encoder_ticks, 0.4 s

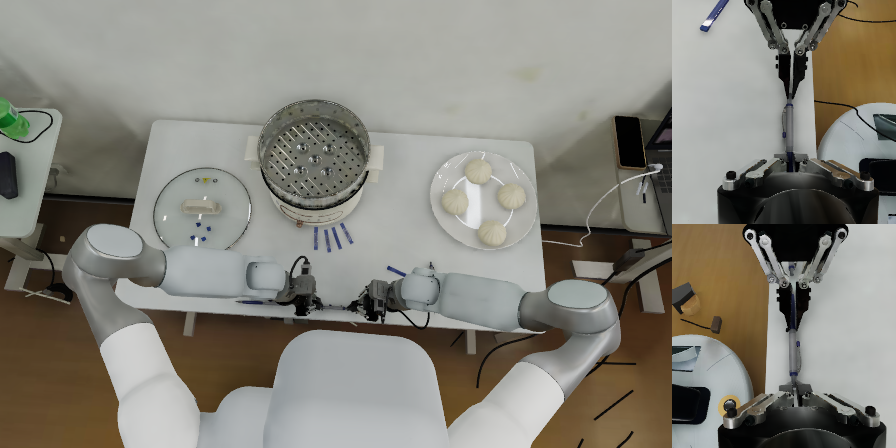R joints 13 46 -94 98 46 -13 -17, 336 -45 13, -1 54 -84, 100 1 0, 5. L joints -20 -54 101 -101 -57 21 9, 335 34 12, 1 -42 -91, -100 -2 0, 8. Camera 59 -9 1381, 35 1 -93, 7 -100 1
2191,2574,982,3166,2574,1895,1853,5,1822,1432,3196,896,1403,2282,2155,8

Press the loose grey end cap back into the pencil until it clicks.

2154,2552,986,3127,2563,2016,1840,0,1822,1432,3196,896,1403,2282,2155,0
